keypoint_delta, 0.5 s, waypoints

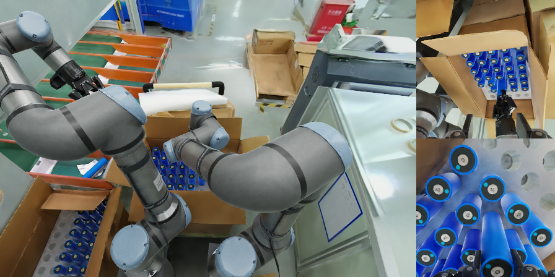R -47 855 538, -13 98 -13, 69 -1 -72, 35. L -392 580 619, 57 77 -27, 28 13 95, 51. Camera 1063, 2 79 62, 100 -3 0

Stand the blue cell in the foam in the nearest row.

R501527499522500477474501528 L500500500497499496500501504
